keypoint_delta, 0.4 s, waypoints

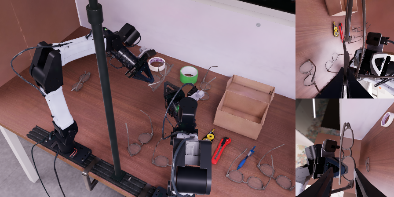R 71 757 791, -32 -7 94, 14 98 12, 34. L 10 758 833, 74 58 -35, 41 -80 -44, 4. Camera 1021, 0 72 70, 100 0 0

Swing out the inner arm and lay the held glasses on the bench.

R503488514495497497488489498 L494500496501494494508488493
